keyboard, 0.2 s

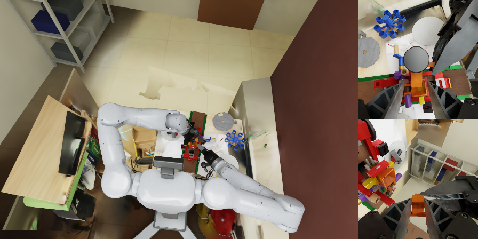R 138 1142 450, -56 28 78, -47 -88 -2, 15. L 115 1138 488, 49 87 1, -29 17 -94, 33. Camera 1355, 2 88 48, 100 -2 0

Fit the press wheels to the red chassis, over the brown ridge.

R> x15 L> d2 f2 x1
